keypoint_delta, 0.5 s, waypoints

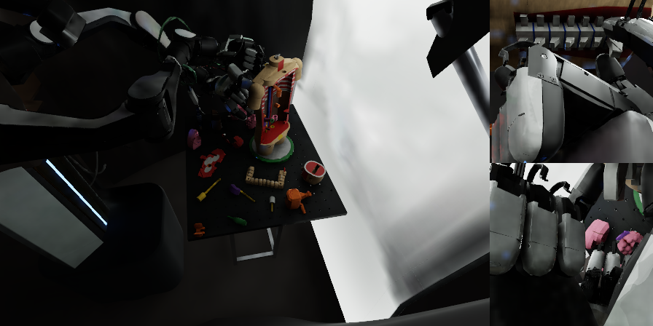R 38 397 646, 34 84 -43, -65 -12 -75, 28, tips 51 106 74, 54 53 78, 28 80 14, 41 79 -2, 54 79 -14. L -3 534 684, 23 63 -74, 31 -77 -56, 59, tips 38 -116 76, 38 -32 79, 23 -73 15, 37 -72 0, 53 -72 -12. Camera 630, -1 76 65, 100 2 0

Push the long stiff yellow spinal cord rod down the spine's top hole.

R490469515507503507490498488t500503501i500498501 L500500500498503502502496498t500500500i500500500
